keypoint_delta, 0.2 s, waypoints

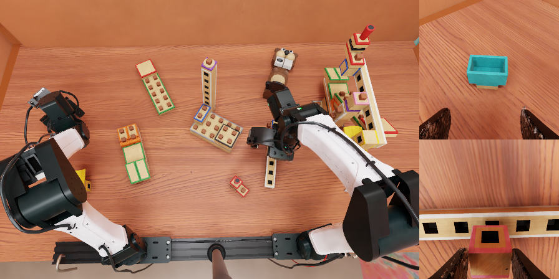R 207 725 227, 3 100 1, 18 -2 98, 30. L -502 716 362, -67 50 55, 63 -1 78, 57. Camera 796, 0 94 34, 100 0 0

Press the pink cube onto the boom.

R500503499507499525496500465 L500500500503500503497500497
